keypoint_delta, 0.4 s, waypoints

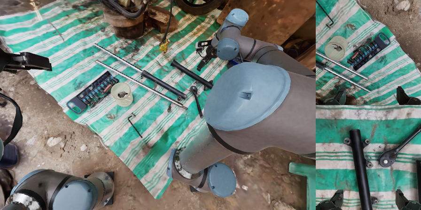R 311 595 547, -7 99 10, -68 2 -74, 88. L -343 318 254, -6 86 51, -99 0 -12, 88. Camera 766, 6 91 42, 100 -7 0

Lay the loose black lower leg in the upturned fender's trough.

R472582538495504494523499472
